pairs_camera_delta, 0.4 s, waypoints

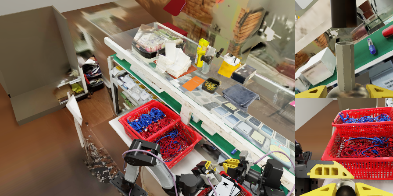R 352 295 909, -77 -30 56, 63 -40 66, 15. L 304 327 974, 73 -50 47, 58 82 -3, 33. Camera 1126, 0 -73 -68

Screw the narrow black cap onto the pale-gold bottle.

R: position x=-4 y=+3 z=+6 rotation rx=+0.3 ry=+0.0 rz=-0.1 grip=-15 | L: grip=-33
